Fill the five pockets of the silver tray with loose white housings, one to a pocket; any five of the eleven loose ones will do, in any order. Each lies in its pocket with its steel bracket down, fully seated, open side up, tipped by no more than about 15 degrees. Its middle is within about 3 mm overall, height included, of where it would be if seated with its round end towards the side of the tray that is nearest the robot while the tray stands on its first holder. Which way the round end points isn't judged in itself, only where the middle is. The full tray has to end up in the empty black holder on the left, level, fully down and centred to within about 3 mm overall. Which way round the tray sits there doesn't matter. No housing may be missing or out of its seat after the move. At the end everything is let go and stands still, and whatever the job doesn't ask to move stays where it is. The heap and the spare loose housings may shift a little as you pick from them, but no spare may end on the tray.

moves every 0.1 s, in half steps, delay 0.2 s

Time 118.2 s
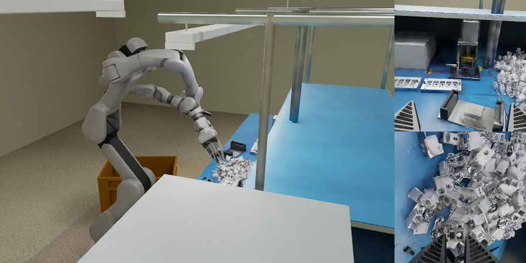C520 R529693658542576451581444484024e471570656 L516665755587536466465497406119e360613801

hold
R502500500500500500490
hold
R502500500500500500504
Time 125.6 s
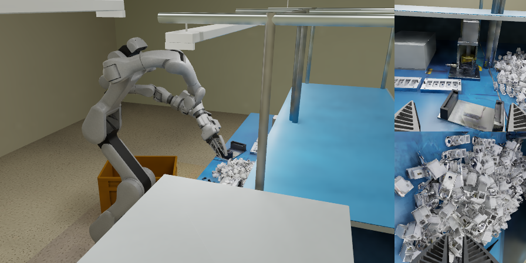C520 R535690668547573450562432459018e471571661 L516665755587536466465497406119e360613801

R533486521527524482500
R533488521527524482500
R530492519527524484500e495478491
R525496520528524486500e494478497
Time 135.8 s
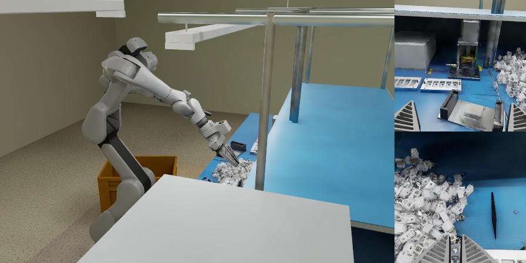C520 R545681619563576485464512408013e422573602 L516665755587536466465497406119e360613801

R488508462
R487512464
R484514461e473522494
R489510468e474520496
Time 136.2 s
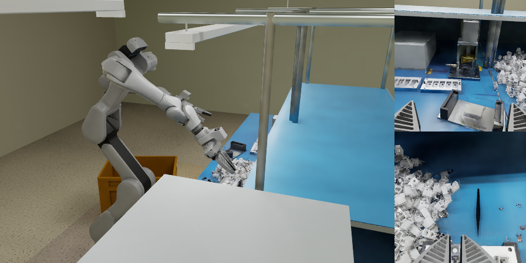C520 R540684610564576486464514408013e415576600 L516665755587536466465497406119e360613801

R487514478
R490514486
R491516493
R493514495
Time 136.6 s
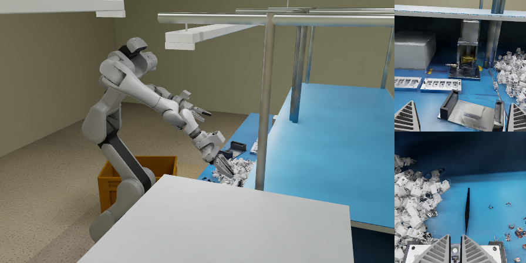C520 R538687604564575486464514408013e411579599 L516665755587536466465497406119e360613801

R495510495
R495510495
R497510495
R497510495
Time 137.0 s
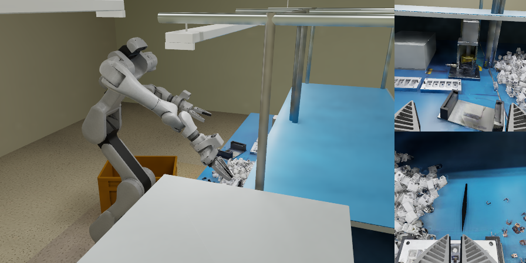C520 R536689603564575486464514408013e410580599 L516665755587536466465497406119e360613801

R497508495
R499504496
hold
hold
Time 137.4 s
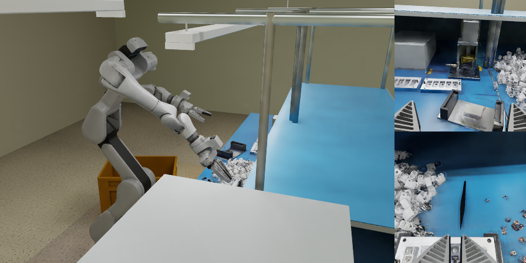C520 R536691603564575486464514408013e410580599 L516665755587536466465497406119e360613801

hold
hold
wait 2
R500502498
R501506496
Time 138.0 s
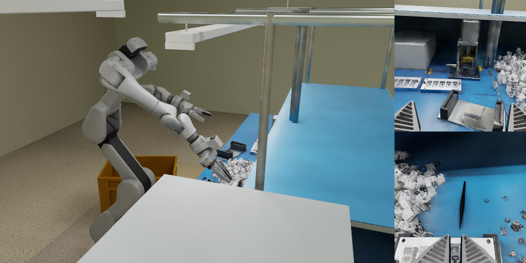C520 R536691603564575486464514408013e410580599 L516665755587536466465497406119e360613801

R499508496
R499508496
R499506496
R496506497
R496508499
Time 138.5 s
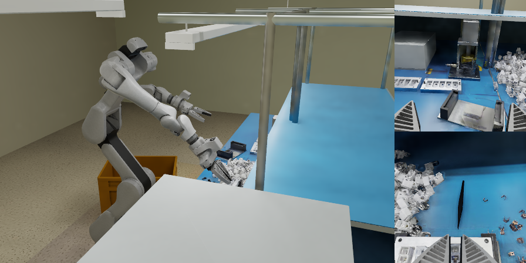C520 R535692602564575486464514408013e410581599 L516665755587536466465497406119e360613801

R496508499
R496508497
R496506497
R498508498
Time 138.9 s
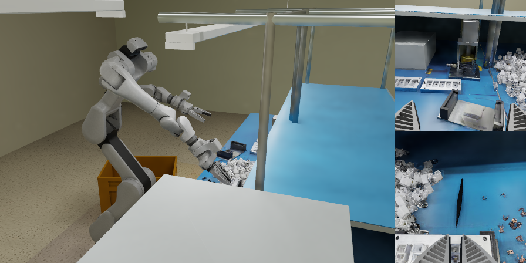C520 R535694601564575486464514408013e410581599 L516665755587536466465497406119e360613801

R498508498
R500508498
R502508498
R502506498
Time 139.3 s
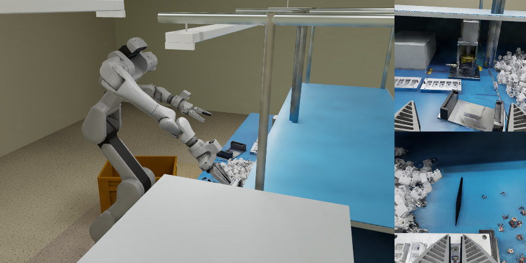C520 R535695601565575487465514408013e410582599 L516665755587536466465497406119e360613801

hold
hold
hold
hold
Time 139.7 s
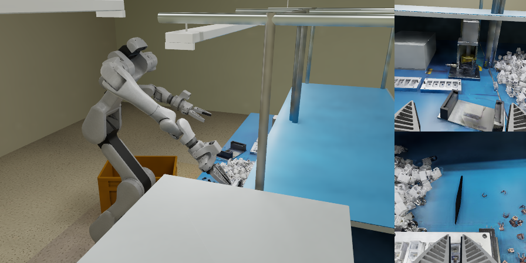C520 R535696601564575487465514407013e410582599 L516665755587536466465497406119e360613801

R500498498500502500514
R500498498500502500506
hold
hold
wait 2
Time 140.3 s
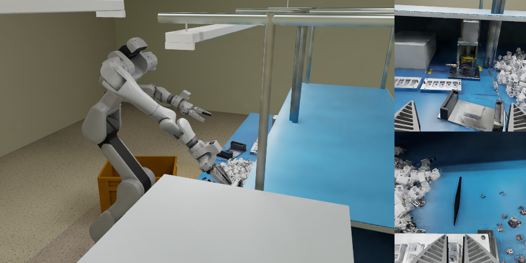C520 R535696601564575486464513408018e410582599 L516665755587536466465497406119e360613801

R506482501500500498500
R512464498499500496500
R507462497498498498500
R496472501
R496482501495490505540
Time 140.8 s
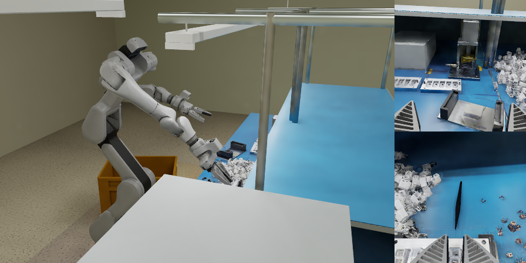C520 R536692600565574486464514408018e409581599 L516665755587536466465497406119e360613801

R500486502491482509540
R502488500486476512540
R500492502485472516540
R500494502485468516537e526478504
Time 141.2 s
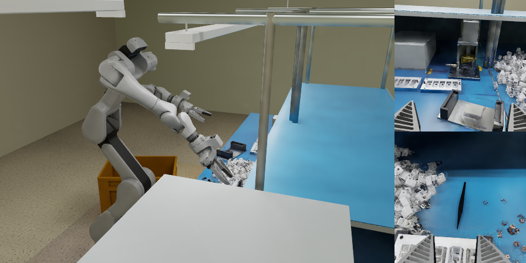C520 R535689602562577489473508404064e410578599 L516665755587536466465497406119e360613801

R498494500483466516520e527480506
R496496499485466518507
R500494500487466516500
R500492498487466516500
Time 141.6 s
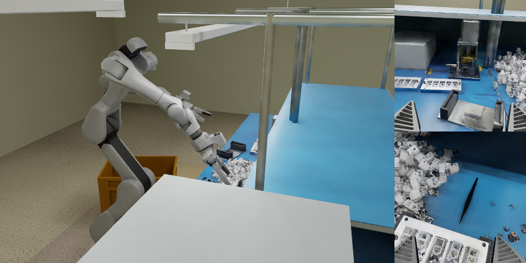C520 R534689603556583494492498400099e415573600 L516665755587536466465497406119e360613801

R496496497485466516500
R499494496488464514500
R498494498490464515500
R499494494490466513500e528494512
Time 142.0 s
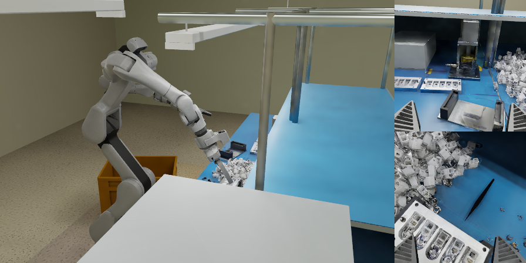C520 R534689604547588500517491402099e423568602 L516665755587536466465497406119e360613801

R499494496490464513500e526498512
R494500499492464513500
R496500499492464513500
R498500500492464511500
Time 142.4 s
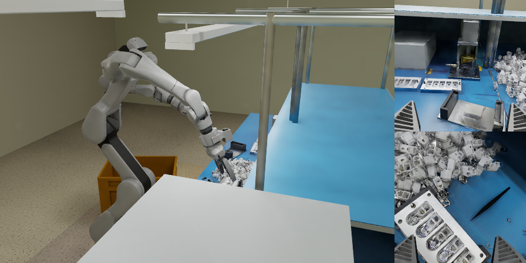C520 R534687605537593507546488412099e429566605 L516665755587536466465497406119e360613801

R500500500495462509500
R498504502497462510500
R494506501496462512500
R492508501499462510500
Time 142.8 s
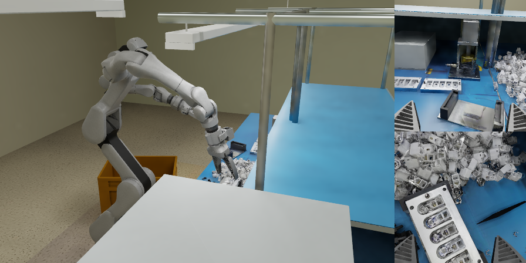C520 R534686606528595513568490427099e435567608 L516665755587536466465497406119e360613801

R494510501499462510500e525538510
R492512501499462510500
R491514505501464508500
R495518503501478504500
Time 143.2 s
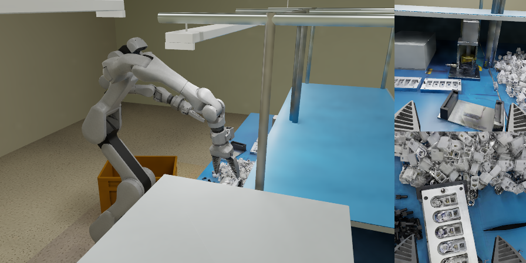C520 R533687607519597518584494446099e440571610 L516665755587536466465497406119e360613801

R498522502500490502500
R496520499
R498514500
R500512500
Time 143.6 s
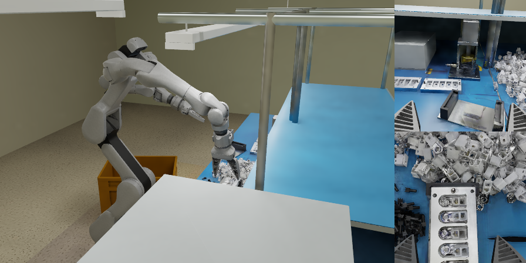C520 R532690609514597521590496457099e443577612 L516665755587536466465497406119e360613801

R500512500500496502500
R500512498
R496514497
R496508499
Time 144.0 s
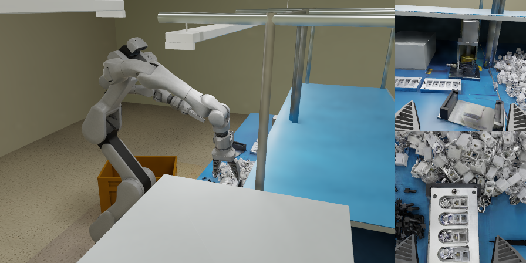C520 R533692609513597522591497458099e444579612 L516665755587536466465497406119e360613801

R498504498
hold
R499502496
R499500496
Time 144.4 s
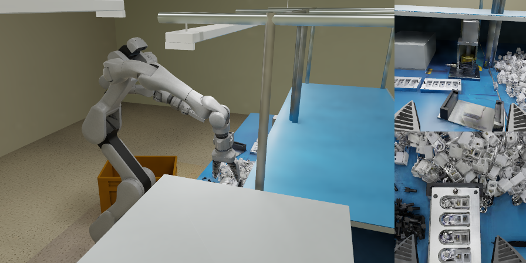C520 R533693610513597522591497459099e445580613 L516665755587536466465497406119e360613801

R499500496
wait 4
R502512502
R503524505
R503532507
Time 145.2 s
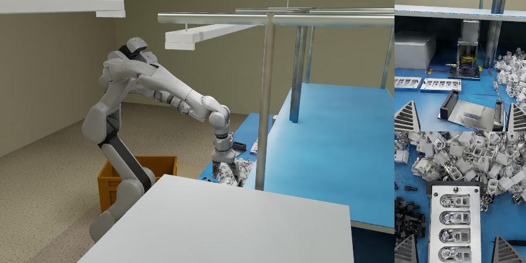C520 R533694609513597521591497459099e445581613 L516665755587536466465497406119e360613801

R503530507
R501526508500498500500
R499516506
R499514504
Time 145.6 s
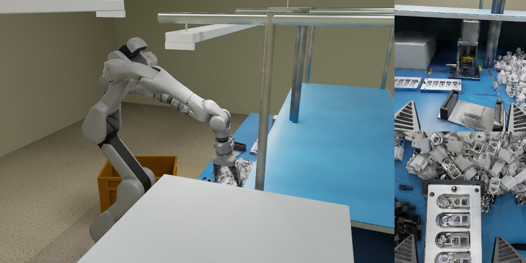C520 R534698610513597521591497459099e446584614 L516665755587536466465497406119e360613801

R500514502
R501514504
R501512504
R501510504
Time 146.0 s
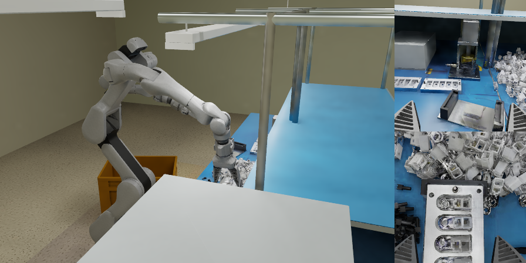C520 R534701611513597521592497460099e446586614 L516665755587536466465497406119e360613801

R499510504500500500493
R501510504500500500493
R499508504
R498506502
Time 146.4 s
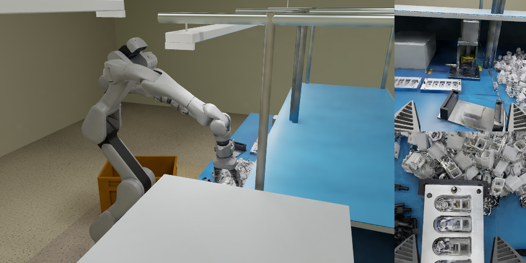C520 R534703611513597521592496460094e447587615 L516665755587536466465497406119e360613801

R498502502
R497502504
R497502504
hold
hold
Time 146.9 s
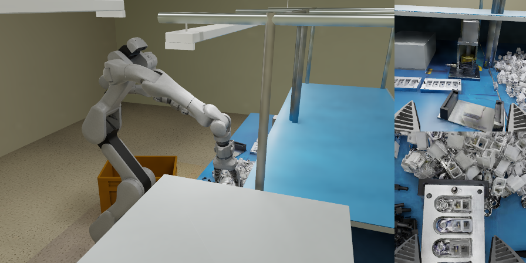C520 R534703611513597521592497460092e447587615 L516665755587536466465497406119e360613801

hold
R500500500500502500493
R500500500500502500493
hold
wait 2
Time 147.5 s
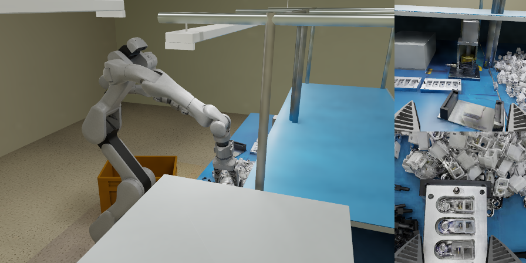C520 R534704612512597521592497460084e447587615 L516665755587536466465497406119e360613801

hold
R500500498500500500494
R500500498500500500494
R500498498500500498479
R500498498500500498479
R501496496500500500480
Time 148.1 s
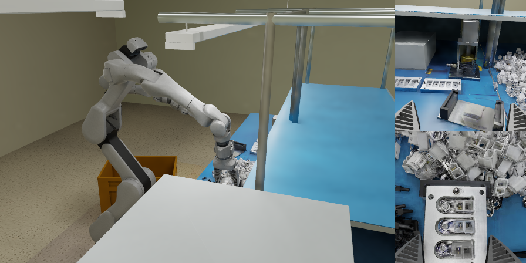C520 R534704612513597521591497459083e447587615 L516665755587536466465497406119e360613801

R501492496
R503490496
R502488498
R502484498
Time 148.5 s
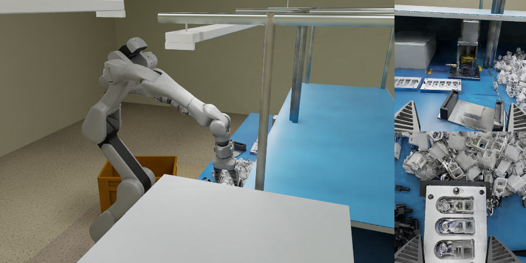C520 R534703611513597521591497459083e447587615 L516665755587536466465497406119e360613801

R502482498
R502474500
R502466500
R498460516
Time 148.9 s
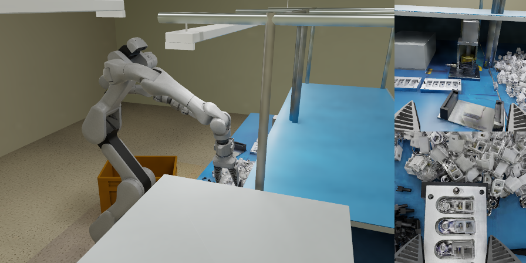C520 R534700611513597521591497459083e446585614 L516665755587536466465497406119e360613801

R492458529500502498490
R490460551
R490464565501504496490
R492474555
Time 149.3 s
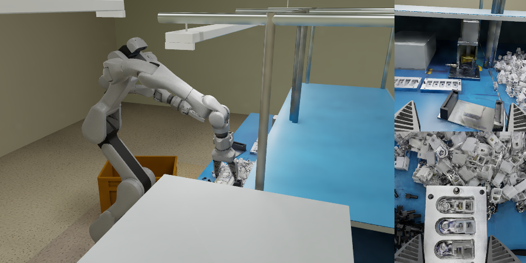C520 R532693616514597520591496458083e444576612 L516665755587536466465497406119e360613801

R492480555502504498490e485476494
R492484566502506498490e487480494
R489486571
R491486571500504498490
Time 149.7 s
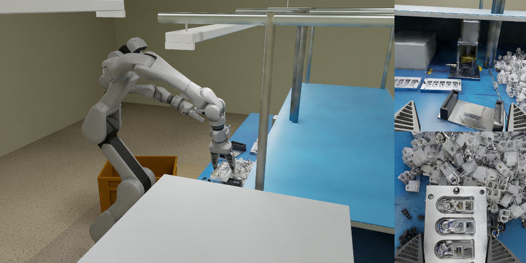C520 R531690627516597521589495455083e442569611 L516665755587536466465497406119e360613801

R497486576501504496490
R497488576501504496490
R497490576
R498492579500502498490e507502505
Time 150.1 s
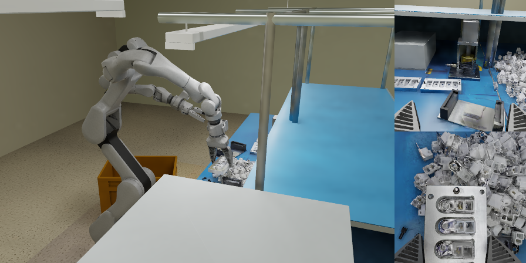C520 R530688640518596520587494452083e441565612 L516665755587536466465497406119e360613801

R499494577503504496490e509506505
R491506573502506498490
R495504576
R498502579502502498490
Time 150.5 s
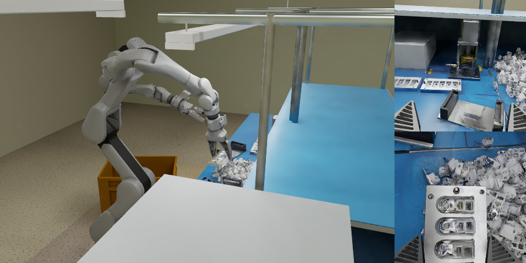C520 R530686656522596520585492448083e444564614 L516665755587536466465497406119e360613801

R499506577e522518513
R499506577502504500490
R495510574502504500490
R499510575500502498490
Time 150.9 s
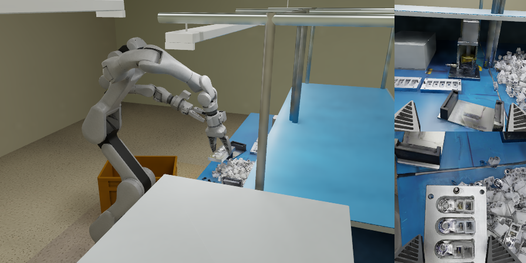C520 R532685669524595520584491446083e448565617 L516665755587536466465497406119e360613801

R504508578500502498490
R503508575502502500490
R507508572502504498490e532534529
R513508575e531538533
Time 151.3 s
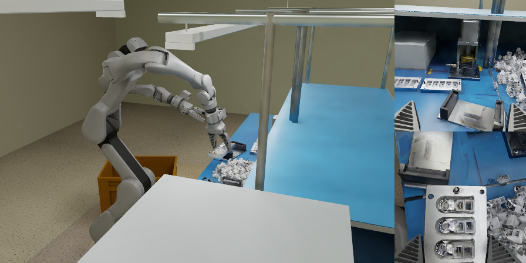C520 R533687683526595520582490443083e454568623 L516665755587536466465497406119e360613801

R506516570500504500490
R510516570
R517512575502502498490
R519510574
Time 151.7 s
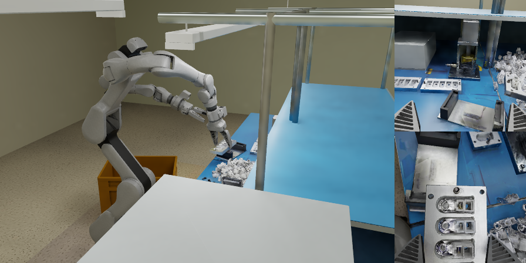C520 R537688697528594520579489440083e460573630 L516665755587536466465497406119e360613801

R519514572502502498490
R522514570e526542553
R519514564e523542550
R507514533
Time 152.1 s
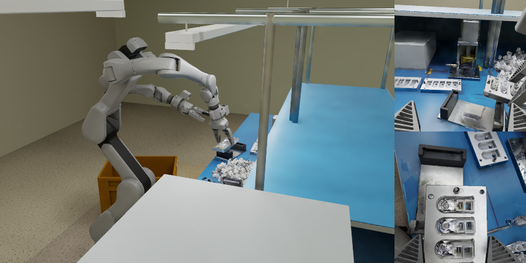C520 R542689710530593520578489438083e466577639 L516665755587536466465497406119e360613801

R508514526
R516512529
R515512533
R512510528
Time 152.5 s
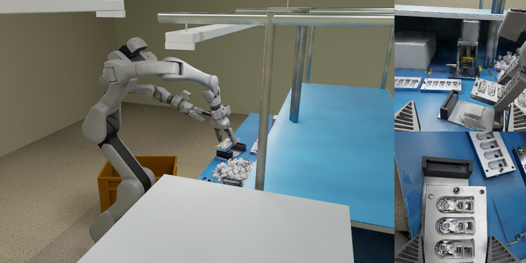C520 R545692718529593520578489438083e469583646 L516665755587536466465497406119e360613801

R507506519
R506506515
R506506515
R506506513
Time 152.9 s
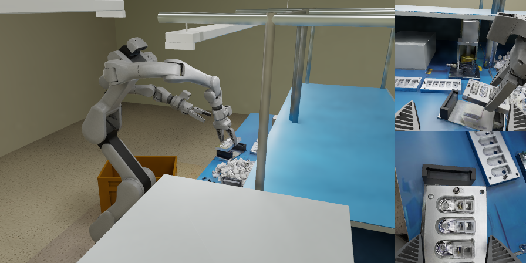C520 R547694721529593520578489438083e470585651 L516665755587536466465497406119e360613801

R506506511
R506506511
R504506511
R503506509
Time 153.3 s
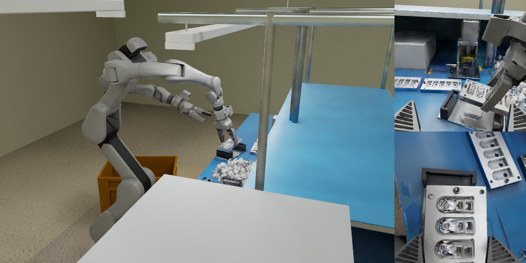C520 R548695723529593520578489438083e471586653 L516665755587536466465497406119e360613801

R501504504
hold
hold
hold
